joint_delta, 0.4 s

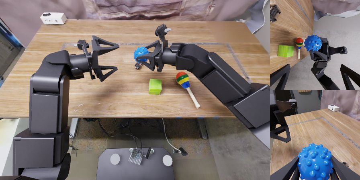R joints -31 29 41 -96 -50 25 32, 564 -17 182, 39 87 -31, 91 -42 -3, 48. L joints 13 -10 -2 113 92 39 -67, 520 78 208, 36 -92 -17, 6 -16 99, 97. Torso joints 13. Base. Camera 218 21 513, 50 -3 -87, -2 -100 2

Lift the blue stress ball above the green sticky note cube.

R501491500500510507489456 L500500500500500500500501 B500500500
